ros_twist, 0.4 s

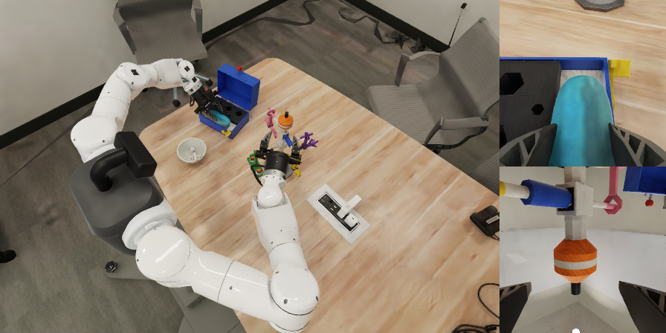R 500 -32 335, 76 65 0, -65 76 0, 76. L 477 365 73, 22 -67 -71, -95 -31 0, 39. Camera 44 -447 1146, 31 41 -86, 79 -61 0

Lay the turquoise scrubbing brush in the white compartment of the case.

right_twist: {linear: {x: 0.000, y: 0.000, z: 0.000}, angular: {x: 0.00, y: 0.00, z: 0.00}}
right_gripper: {position: 0.076}
left_twist: {linear: {x: 0.001, y: 0.001, z: -0.004}, angular: {x: 0.00, y: 0.00, z: 0.00}}
left_gripper: {position: 0.032}
